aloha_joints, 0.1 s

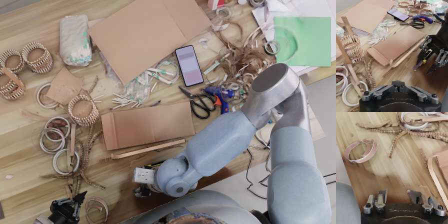R joints -3 58 -84 114 84 -28 45, 273 43 50, 25 36 -90, 83 -55 1, 52. L joints 96 -43 -40 -121 -9 20 48, 300 184 160, 35 -62 -70, -89 -45 -5, 0. Camera 106 4 1322, 25 -13 -96, -47 -88 0
[1.672, -0.748, -0.691, -2.108, -0.151, 0.350, 0.846, 0.00, -0.045, 1.009, -1.465, 1.990, 1.474, -0.486, 0.783, 0.50]

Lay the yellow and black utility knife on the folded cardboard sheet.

[1.465, -0.696, -0.479, -2.028, -0.091, 0.327, 0.917, 0.00, 0.044, 0.920, -1.540, 2.022, 1.408, -0.498, 0.649, 0.50]
